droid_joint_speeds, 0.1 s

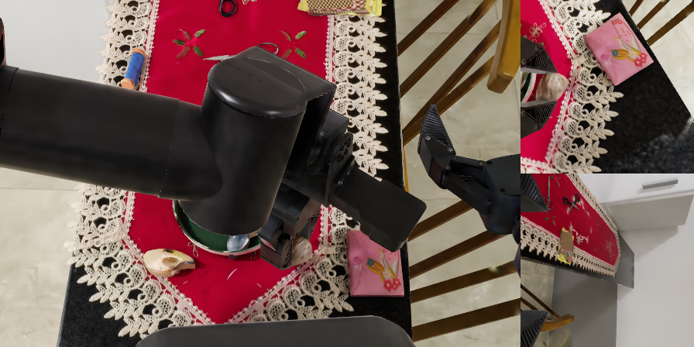R joints 3 -7 -10 -158 -17 74 4, 479 -217 204, 95 15 -25, 15 -99 -2, 103. L joints -103 15 -106 -111 27 57 -61, 386 -27 48, 1 0 -100, -83 56 -1, 32. Camera 0 -5 879, 50 1 -87, 0 -100 -1

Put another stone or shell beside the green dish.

[0.00, 0.00, 0.00, 0.00, 0.00, 0.00, 0.00, 0.00, 0.14, -0.03, -0.07, 0.06, -0.05, 0.00, 0.09, 1.00]
